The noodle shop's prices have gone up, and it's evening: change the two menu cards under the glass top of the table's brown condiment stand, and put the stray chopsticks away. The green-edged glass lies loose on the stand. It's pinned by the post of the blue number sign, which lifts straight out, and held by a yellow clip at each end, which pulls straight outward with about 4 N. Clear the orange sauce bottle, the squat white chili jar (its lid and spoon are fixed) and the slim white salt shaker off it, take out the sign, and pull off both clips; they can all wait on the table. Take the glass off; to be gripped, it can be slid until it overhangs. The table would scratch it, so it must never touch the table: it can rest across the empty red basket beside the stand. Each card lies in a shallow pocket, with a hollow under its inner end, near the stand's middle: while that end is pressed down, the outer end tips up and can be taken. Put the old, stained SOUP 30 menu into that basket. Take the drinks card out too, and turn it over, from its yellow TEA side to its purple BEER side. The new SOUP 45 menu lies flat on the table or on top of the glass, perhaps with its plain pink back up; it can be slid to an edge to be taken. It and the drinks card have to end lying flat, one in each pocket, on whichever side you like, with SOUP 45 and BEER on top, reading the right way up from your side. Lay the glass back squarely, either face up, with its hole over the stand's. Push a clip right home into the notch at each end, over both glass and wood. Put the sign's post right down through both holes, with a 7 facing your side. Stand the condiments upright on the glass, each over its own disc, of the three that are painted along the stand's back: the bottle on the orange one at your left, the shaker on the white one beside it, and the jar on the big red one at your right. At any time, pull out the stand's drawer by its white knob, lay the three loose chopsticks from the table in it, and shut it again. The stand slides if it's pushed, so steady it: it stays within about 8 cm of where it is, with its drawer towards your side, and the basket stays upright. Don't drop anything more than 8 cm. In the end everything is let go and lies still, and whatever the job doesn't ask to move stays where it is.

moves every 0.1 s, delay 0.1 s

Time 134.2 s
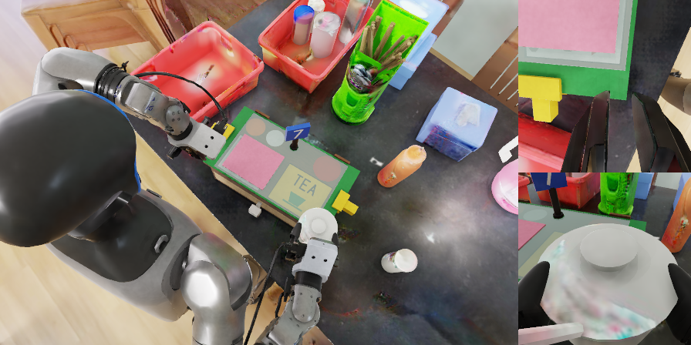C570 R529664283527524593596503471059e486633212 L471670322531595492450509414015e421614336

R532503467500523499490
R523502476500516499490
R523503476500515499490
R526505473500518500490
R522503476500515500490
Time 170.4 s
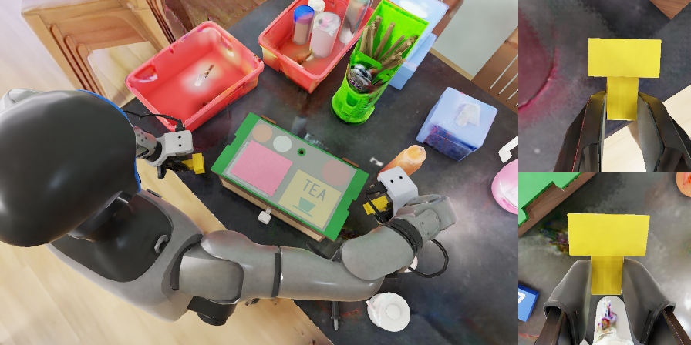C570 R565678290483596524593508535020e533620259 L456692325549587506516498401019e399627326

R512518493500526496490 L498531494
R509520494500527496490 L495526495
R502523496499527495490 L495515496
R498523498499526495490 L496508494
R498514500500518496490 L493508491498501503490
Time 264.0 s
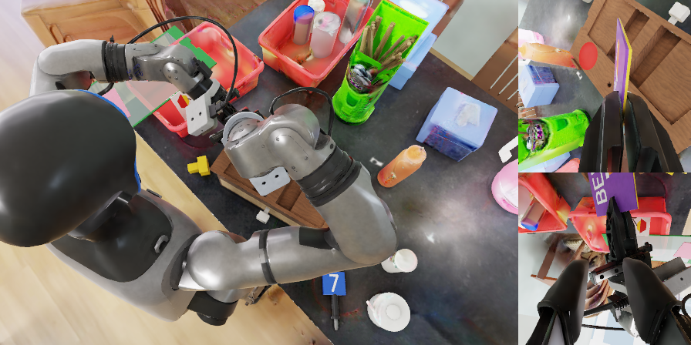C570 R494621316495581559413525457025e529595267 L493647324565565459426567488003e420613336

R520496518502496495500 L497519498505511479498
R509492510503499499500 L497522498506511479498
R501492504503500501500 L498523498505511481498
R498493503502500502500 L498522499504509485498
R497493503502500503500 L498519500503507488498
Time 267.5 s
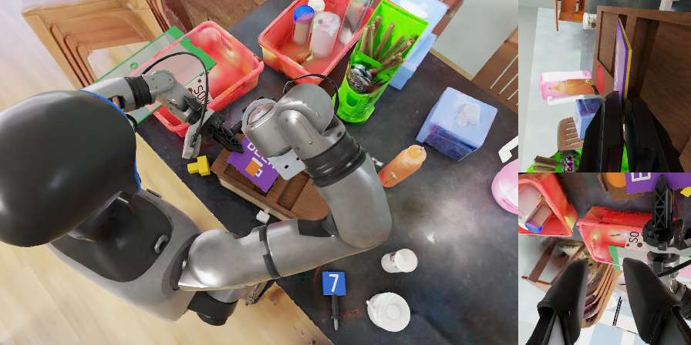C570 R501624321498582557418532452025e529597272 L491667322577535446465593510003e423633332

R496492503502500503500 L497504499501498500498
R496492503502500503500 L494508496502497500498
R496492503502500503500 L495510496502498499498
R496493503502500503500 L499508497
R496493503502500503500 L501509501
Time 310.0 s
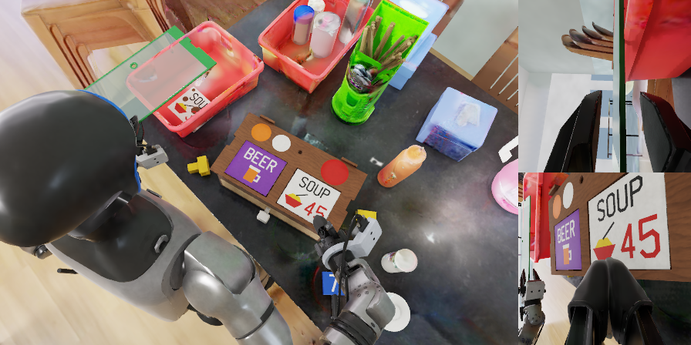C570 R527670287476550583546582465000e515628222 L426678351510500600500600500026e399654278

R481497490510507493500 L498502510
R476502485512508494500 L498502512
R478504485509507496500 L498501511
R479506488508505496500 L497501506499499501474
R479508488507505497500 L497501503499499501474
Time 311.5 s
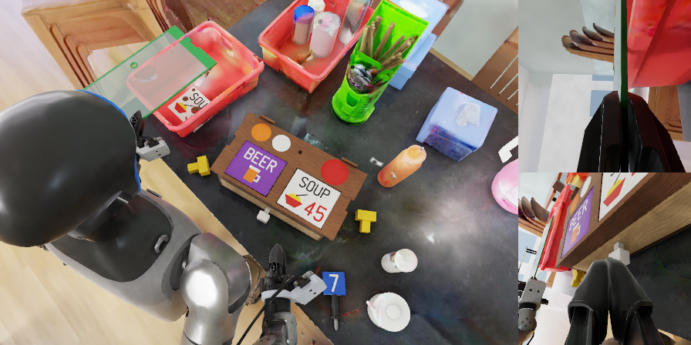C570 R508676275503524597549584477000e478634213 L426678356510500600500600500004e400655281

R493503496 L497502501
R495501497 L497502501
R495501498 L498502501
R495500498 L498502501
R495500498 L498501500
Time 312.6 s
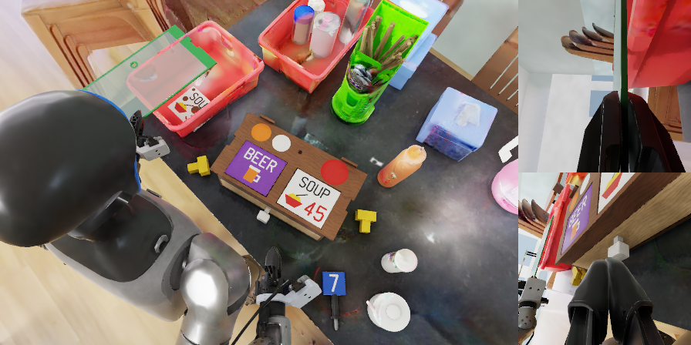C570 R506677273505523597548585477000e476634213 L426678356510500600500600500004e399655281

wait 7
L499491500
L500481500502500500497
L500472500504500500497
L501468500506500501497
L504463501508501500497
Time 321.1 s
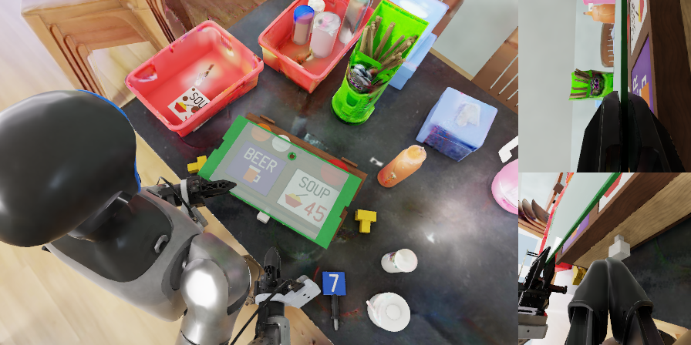C570 R506677273505523597548585477000e475633213 L487674306598501517499600499004e401656292

L506501492502503494497
L505499493501503495497
L505494493501502495497
L505494494501502495497
L505496494500502496497
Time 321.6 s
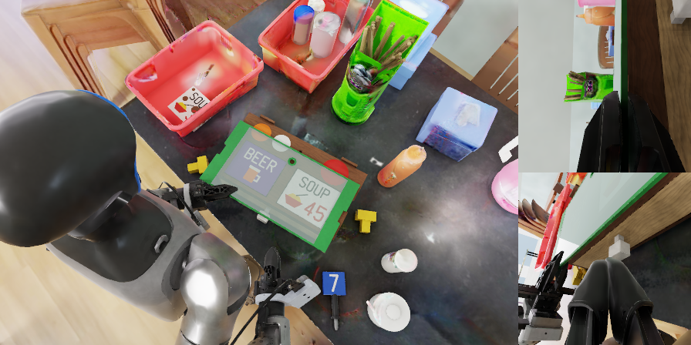C570 R506677273505523597548585477000e475633213 L487678305599501517499600500004e403657292

L505497494500503497497
L505499494500503498497
L504501494500502499497
L504503494
L503502494
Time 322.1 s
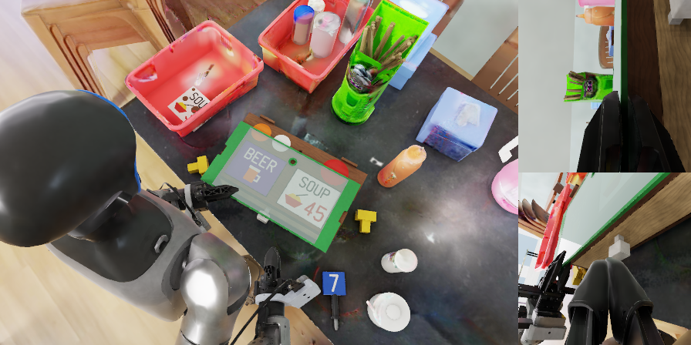C570 R506677273505523597548585477000e475633213 L488679305599500517500600500004e404657292

L503501494
L503500494
L503500494
L503500494
L503500494
L503500494
L503500494
L503500494
L503500494
L503500494
L503500494
L503500494
R495502509501501502500 L503500494499502500521
R490504519502501503500 L503500494499502500521
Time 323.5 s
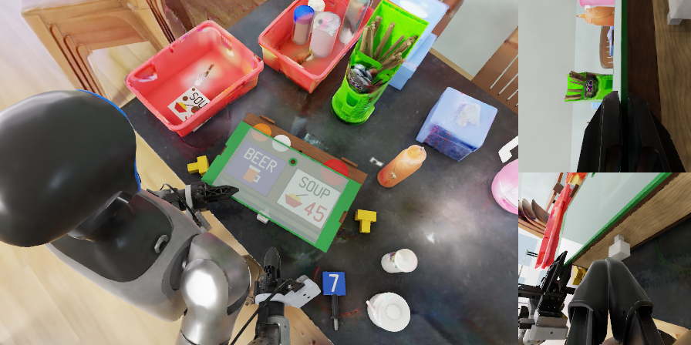C570 R506677274505523597547585477000e475634214 L488680305599500517500600500006e404657291

R486504525503501504500 L493498493500502499515
R486504524503500504500 L485494491500502498500
R487503520502500504500 L483491491500503497500
R491502513501499503500 L492491492500503496500
R493501511 L495491493500502495500
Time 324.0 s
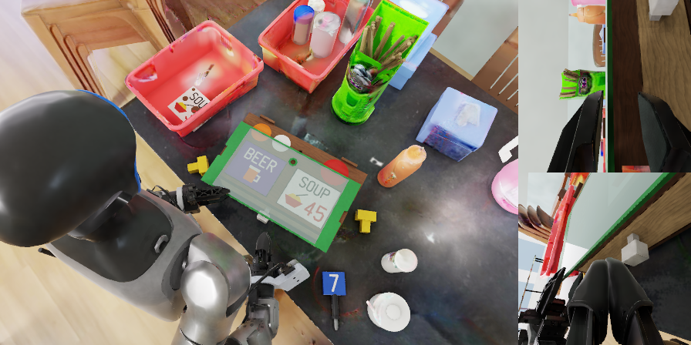C570 R501678282506520598542588479000e473638217 L482681304598504517496600500024e400655291

R494501510501499502500 L493493492500502496500
R494501511 L492493493500502497500
R494501510502499502500 L494493494500502497500
R494500509 L495493494499502496500
R494500508502500502500 L495494493499502496500
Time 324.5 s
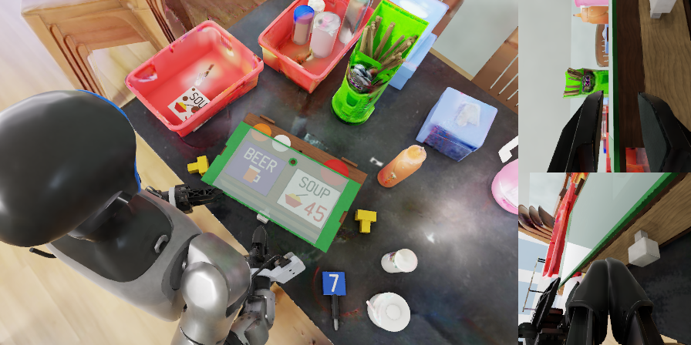C570 R500679286505520598541589480000e472639218 L479680304599503517497600501024e397654291

R494501508 L494494493500502497500
R495501508 L496494494499502497500
R497500505 L499494495500502497500
R498499503 L502495495499501497500
R499499503 L502495495499501497500
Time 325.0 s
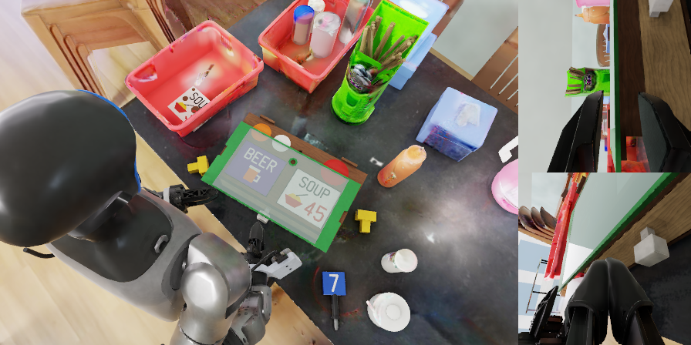C570 R498679287506519598539590480000e472640219 L476680303599502517498600501024e395652290

R498499503 L502495495499502497500
R498499503 L502495494499502497500
R498499503 L502495495499502497500
R499499503 L502495495499502497500
R499499503 L502495495499502497500
R499499502 L502496495499502497500
R499499502 L502495495499501497500
R499499502 L502497496
R498499502 L502497496
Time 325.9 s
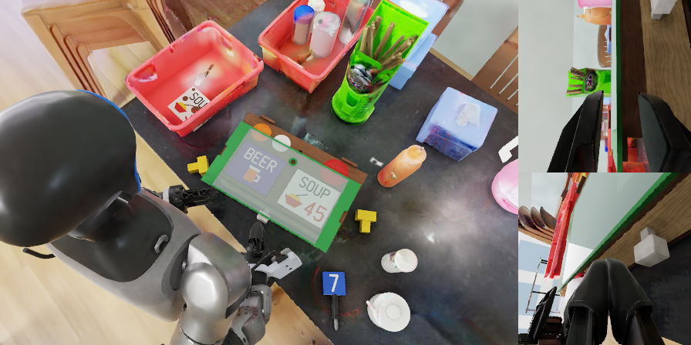C570 R498680288506519598539590480000e472640219 L476679303599501516499600501024e395652290

R498499502 L502497496
R499499502 L502497496
R499499502 L502497496
R498499502 L502497496
R498499502 L502498496
R498499502 L502498496
R498499502 L501498496
R499499502 L501498497
R499499502 L501498497
R499499502 L501498497
R499499502 L501499497
R499499502 L501499497
R499499502 L501499498
L501499498
L501499498
L501499498
L501499498
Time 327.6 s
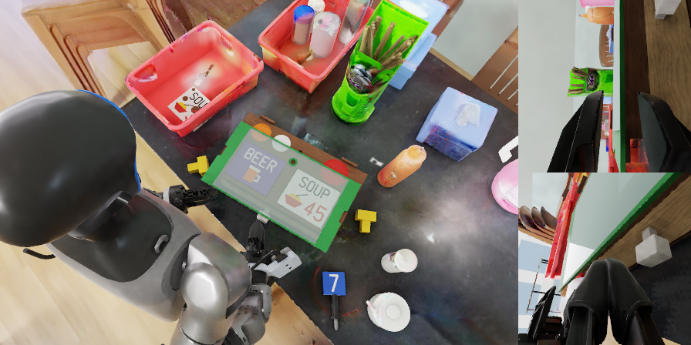C570 R498679288505519598539590481000e472641219 L476679303599500516500600501024e396653290

L501499498
L501499498
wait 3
R502501505
R503502511500500501500
R506502514
R507501514
R508500513
R509500511
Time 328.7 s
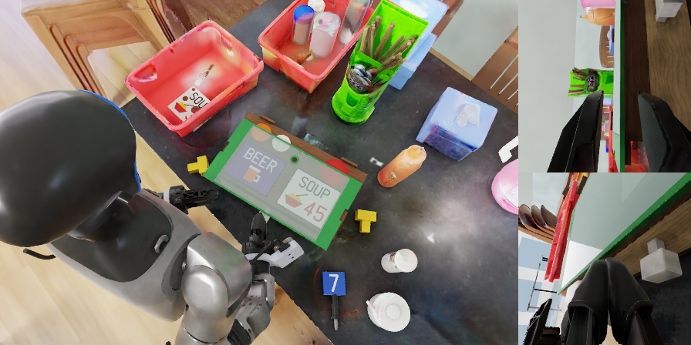C570 R499680293504519598539590481000e474644221 L477679302599500516500600500024e396653290

R508500509
R508499507
R507499507
R506499505
R506499505
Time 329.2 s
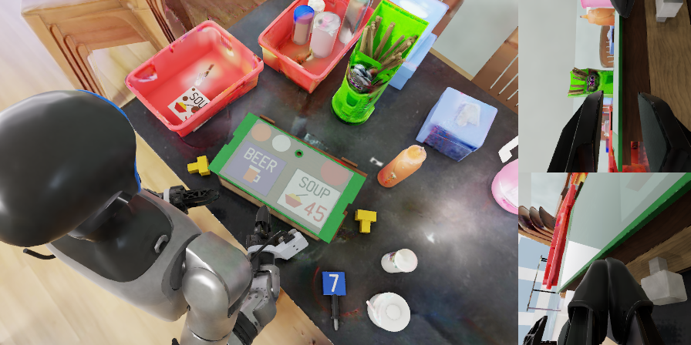C570 R502680297504519598539590481000e476647223 L477679302599500516500600500024e396653290

R506499506
R506499505
R504498503
R504498502
R504498502
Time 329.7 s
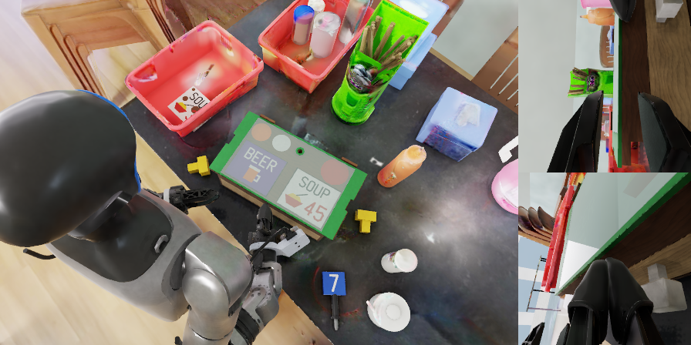C570 R502681298503520598539590480000e477647223 L477679302599500516500600500024e395652290

R504497502
R504498502
R504498502
R504498502
R504498502
R503498502
R503498502
R504498502
R504497502
R504497502
R504498502
R504497502
R499496491 L494500509495500500500
R494494480 L488500517490499501500
R495489471499498498514 L483499526483498501500
R499485469497495496506 L481497532480497501500
R512480473493491494505 L482498531478497502505
R523477478491490493500 L483497529478496503505
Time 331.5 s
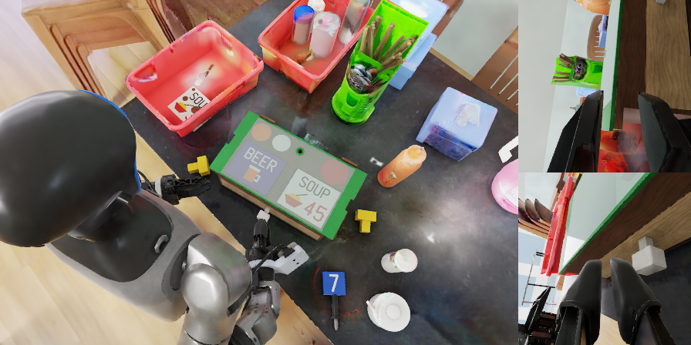C570 R501678287500524597542588478006e477640217 L470679310599506516497598481025e392649295

R521481487494492494500 L489497521485496502500
R526483488493493493507 L489497520485496502500
R532484488491492491506 L488498522483496503500
R526488491492494493500 L490498518487497502500
R529489492492495493506 L491498517486496503500
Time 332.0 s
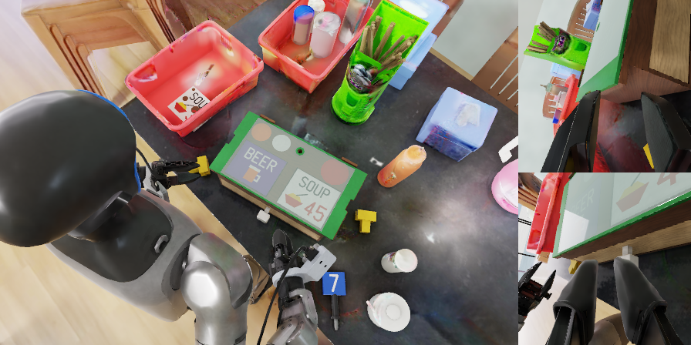C570 R510671281487538592556579475012e490632212 L465679317597515517494589456028e388644300

R536490491491494491506 L489499518483496504500
R530491493493496492500 L491498516487496503500
R532492495493496491506 L493497514487496503506
R537492497492494489506 L491499515485495506506
R546494498489491486509 L491498514481494507506
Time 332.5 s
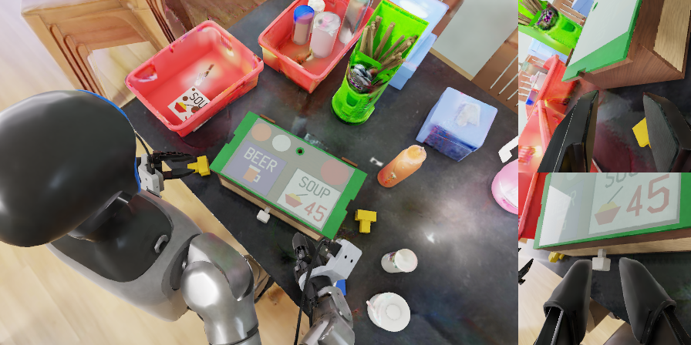C570 R521668278482552583568568472022e502626213 L461679321595525516491577437032e387640303

R550497498489492485507 L492498513480493507500
R537498498492496489500 L495498510487495505500
R536500499492497489506 L495499509487494505500
R538501502491495487506 L495501508485494507500
R545506505488493484509 L494502507482492509505
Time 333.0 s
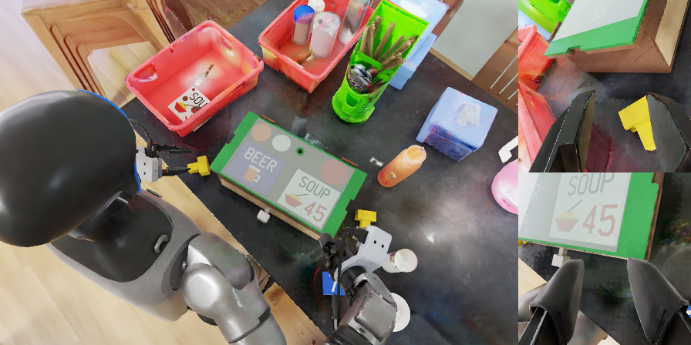C570 R535669278480568571581552473033e515620220 L459680323591538514489557419036e385636305

R546509504487493484506 L495503506482492510505
R544514504487494484506 L496503504483491511505
R541517504486495484500 L495505504483490512500
R537522504485495485500 L496506504484490512500
R534526502483495486500 L495508504484489512500
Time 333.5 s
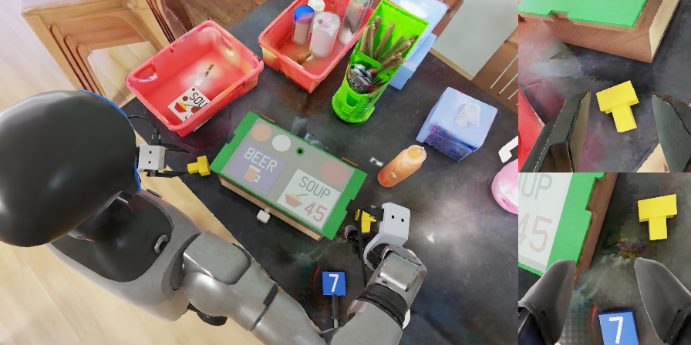C570 R551675282487584553593528478043e526617233 L457682323582555511492531405043e384633306

R528531499481497487500 L494510505485488512500
R523533494480498488500 L494511505487488511500
R517526492483499491500 L496508506491491508500e504508500
R516518493487500492500 L495508508494491507500
R514513496490501493500 L495507510495491506500
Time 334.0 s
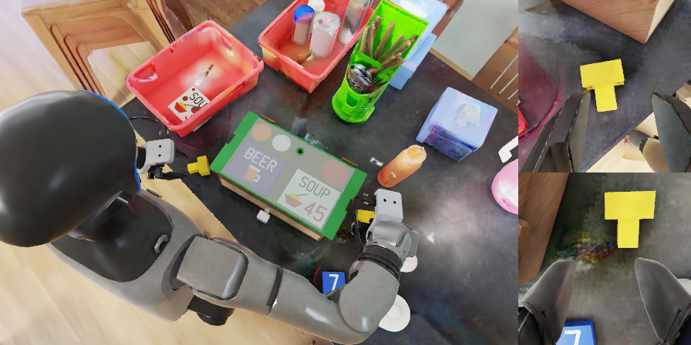C570 R557688284495595531598511482043e531624245 L456687322571570510504510401043e386635307

R512510499492501493500 L494507509495492506500
R512507500494501493500 L496505510496493505500
R511503501496501495500 L496504510498494504500
R511498502499502496500 L496503511499494503500
R511495502501502496500 L496504512499494503500
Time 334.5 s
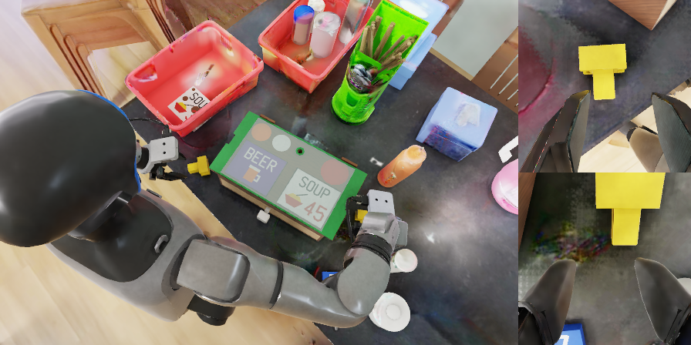C570 R558694283500598520598504483043e531628250 L454690323565576509512502401043e387637307

R509493503502502497500 L496504512498493503500
R509493505502502497500 L496505512498493504500
R508492506503501498500 L496504511498494503500
R509492506503502498500 L497501510500496502500
R509492505503501497500 L497499509
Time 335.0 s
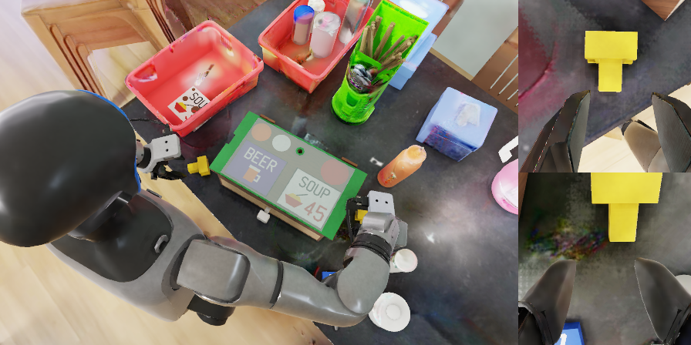C570 R558695282500598519598503483043e531628250 L453693324560579510519498402043e389639308

R510492505502502497500 L499497509
R509492505502502497500 L500497509
R510492505502502497500 L499497509
R509493504502502497500 L500497509
R509493504502501497500 L500497509
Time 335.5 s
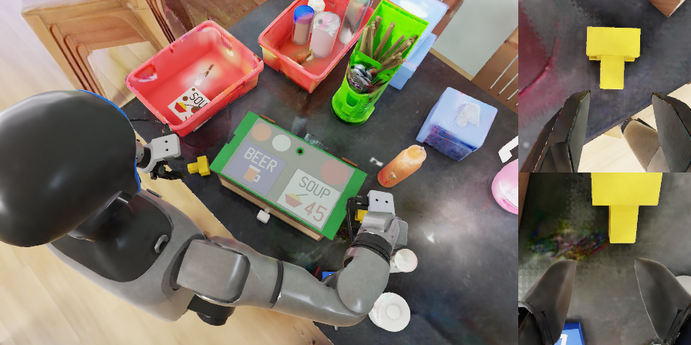C570 R558695282500598518598503482043e531628250 L453693324560580510519498402043e389639308

R509493505503501497500 L499497509
R508493505503501498500 L499497508
R509493505503502498500 L499497508
R509492505502502497500 L499497508
R509492505502502497500 L499497508
R509492505502501497500 L499497508
R509492506503501497500 L499497508
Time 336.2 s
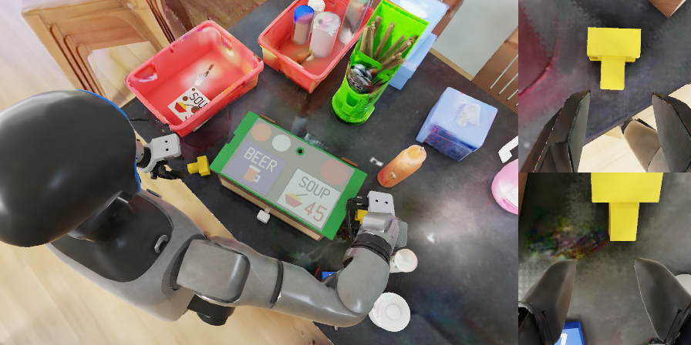C570 R558695282500598518598503482043e531628250 L453693324560579510520498402043e389639308

R509492506503501497500 L499498506
R509492506503501497500 L500499505
R509492505503502497500 L500499503
R509492505503502497500
R507494504502501498500
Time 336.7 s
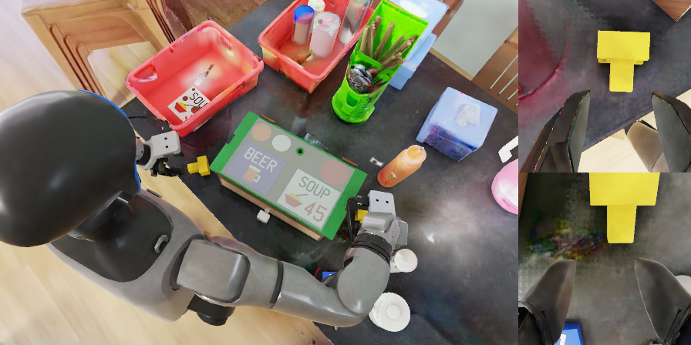C570 R559694282501598519598503482043e531628250 L453693326560579512521499402043e389639308

R506494504
R506494504
R507495503
R507495503
R511497509504501497500 L504508502501501500500
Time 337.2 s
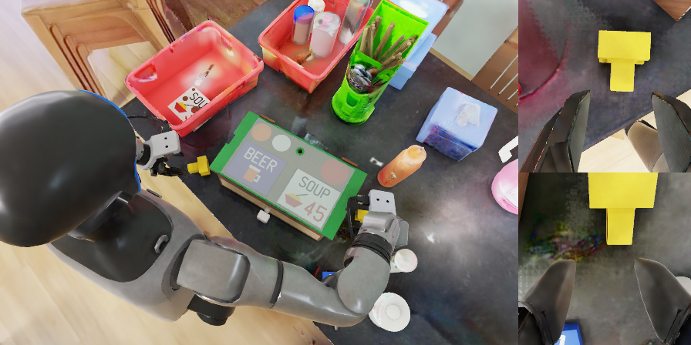C570 R559694283501598519598503482043e531628250 L452693326560579512521499402043e389639308

R514499514505501497500 L507514503502502500500
R515499515505501497500 L507517504502502500500
R513501511504501497500 L506516502
R511503507503501497500 L506513502
R509503507503501498500 L506511501
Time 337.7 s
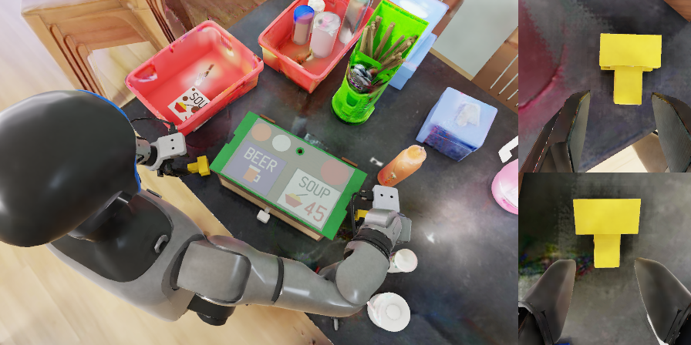C570 R562696287503597524598501482043e531630253 L455697328560579512520500402043e392642308

R509501507502501498500 L504508500
R507502505 L503505500
R506503504 L501503500
R505504504 L501501499
R506502504 L502501499
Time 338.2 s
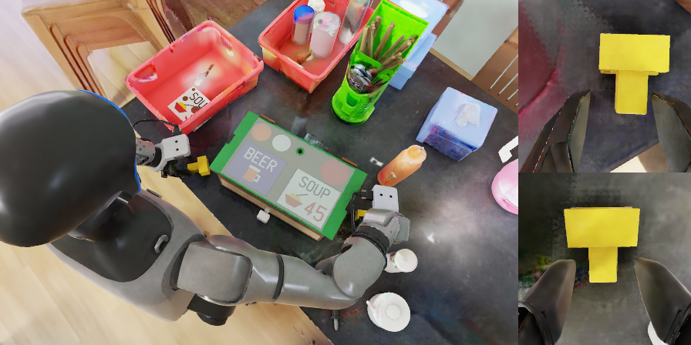C570 R563699288504597525598501482043e530633256 L456700328560579512520500402043e393644308

R506499503501500498464 L501501499501501500464
R505497503501500498464 L501501499501501500464
R504496504501500499478 L501500499501501500478
R504496503501501499487 L501500499501501500488
R504496503501501499487 L501500499501501500488
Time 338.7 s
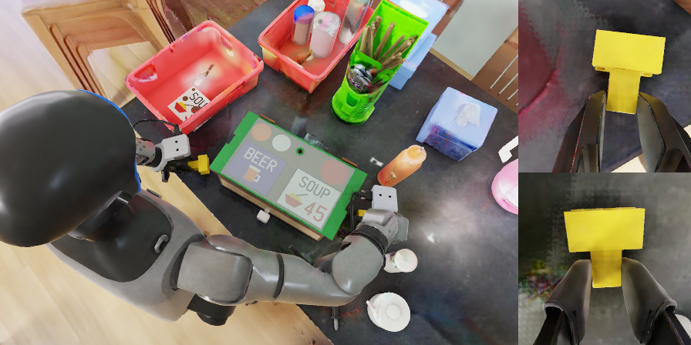C570 R563700288504597525598501482020e530634257 L457700328560579512520500402020e393644308

R504496503501501499487 L501501499501501500488
R504496503
R504496503
R504496503
R504496503
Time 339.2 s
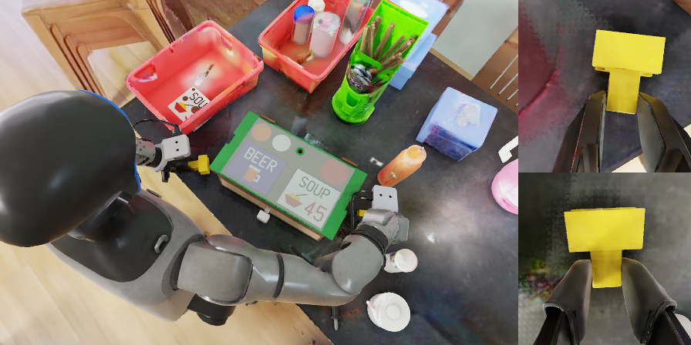C570 R564700288504597525598501482020e530634257 L457700328560579512519500402020e393644308

R504496503
R504496503
R504496503
R504496503
R503497503
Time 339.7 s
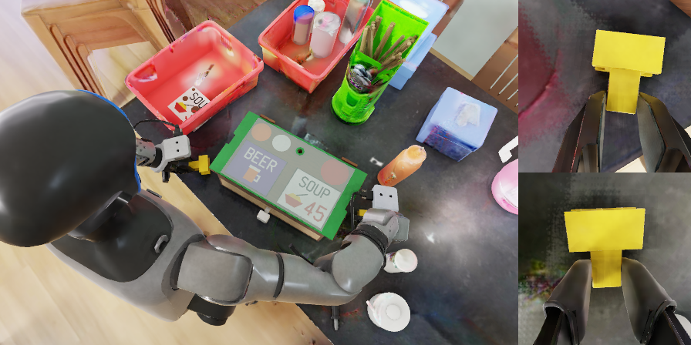C570 R564700288504597525598500482020e530633257 L457700328561578513519501402020e394644308

R502498502
R501498501
hold
hold
hold
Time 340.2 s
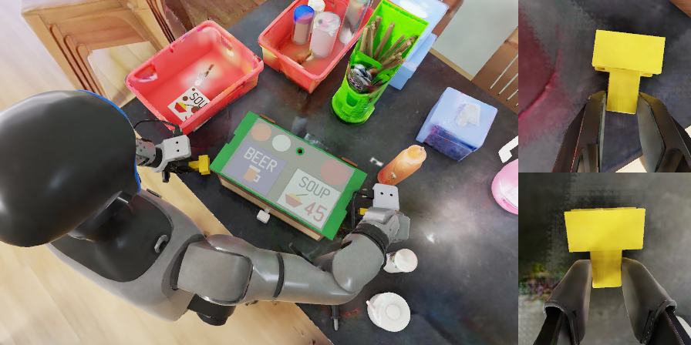C570 R564699289505597525598500482020e530633257 L457700328561578512519501402020e393644308

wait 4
R501486500500499500490 L497486498
R502472501 L495473496500501500490
R503463501499491499490 L487458486502507498490
R503462502498484500490 L482450479504512495490
R505470499498481499490 L491449487503517495490
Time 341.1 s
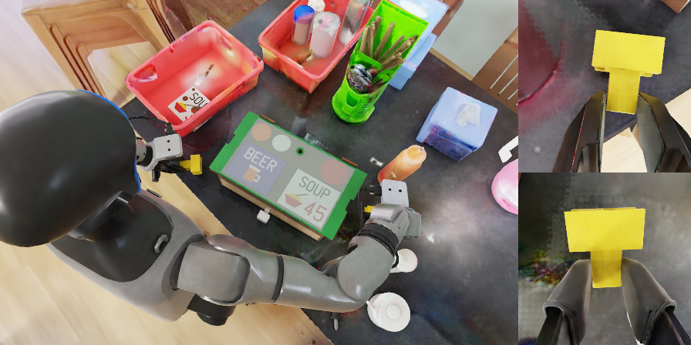C570 R566689289505597525599498487020e531628255 L451693325558581511515503401020e389638309

R505480494497480498490 L510448499502520493490
R502489493497485499490 L515459507501516494490
R502493492497484499490 L517472512498515497490
R501496490497483500490 L523478520497517498490
R502497491497486499490 L519485520498514500490
